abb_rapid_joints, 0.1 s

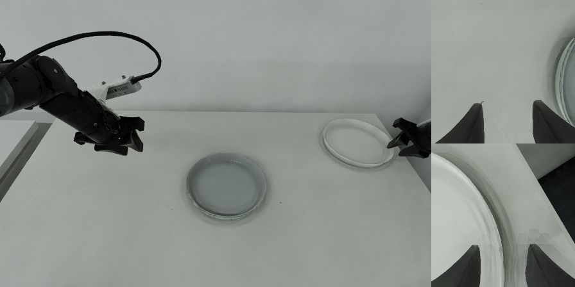R joints -26 131 -97 31 44 -10, 500 -457 35, 45 14 -88, -48 -80 -37, 28. L joints -3 103 -75 -30 51 14, 408 202 122, 29 -35 -89, -8 -94 34, 30. Camera 9 33 523, 72 -2 -70, 0 -100 2
T_ROB_R: MoveAbsJ [-25.8,130.7,-97.4,30.5,43.6,-10.3], vmax, fine, tool0;
T_ROB_R: g_MoveTo 28.5;
T_ROB_L: MoveAbsJ [-2.6,102.8,-75.3,-29.7,50.7,14.0], vmax, fine, tool0;
T_ROB_L: g_MoveTo 30.1;

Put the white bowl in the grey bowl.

T_ROB_R: MoveAbsJ [-25.5,131.3,-96.8,31.5,43.2,-11.1], vmax, fine, tool0;
T_ROB_R: g_MoveTo 28.3;
T_ROB_L: MoveAbsJ [4.1,100.8,-72.4,-32.6,53.0,18.6], vmax, fine, tool0;
T_ROB_L: g_MoveTo 31.1;
